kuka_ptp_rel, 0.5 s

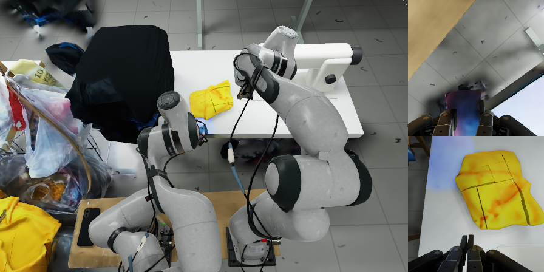R joints 31 -16 -33 -124 11 113 -97, 495 -195 878, 4 32 -95, 100 1 5, 6. L joints 32 -70 -51 -151 -57 97 -127, 310 9 822, 13 -15 -98, 69 73 -2, 30. Camera -149 -38 1696, 48 1 -88, -2 -100 -2

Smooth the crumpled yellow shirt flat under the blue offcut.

R: PTP_REL {A1 -4.29, A2 -8.34, A3 -4.03, A4 -6.87, A5 0.49, A6 2.37, A7 -3.06}
R: GRIP(21.6)
L: PTP_REL {A1 10.40, A2 7.15, A3 -7.82, A4 13.13, A5 2.31, A6 0.43, A7 -4.48}
L: GRIP(0.0)
